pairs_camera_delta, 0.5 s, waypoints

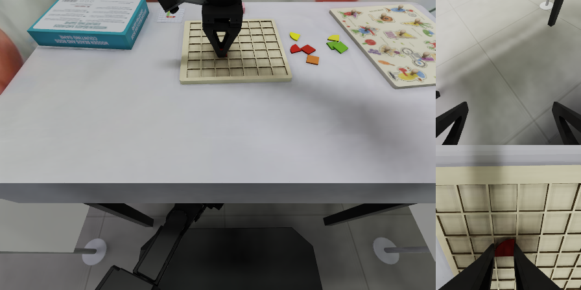R 7 -201 402, 0 50 87, -1 -87 50, 22. L -15 124 678, 37 -28 88, 83 54 -18, 99. Base. Camera 274, -1 -49 -87

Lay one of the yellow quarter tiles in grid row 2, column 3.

R: position x=+0 y=-1 z=+0 rotation rx=+0.1 ry=+0.2 rz=+0.4 grip=+15 | L: position x=+0 y=+0 z=+0
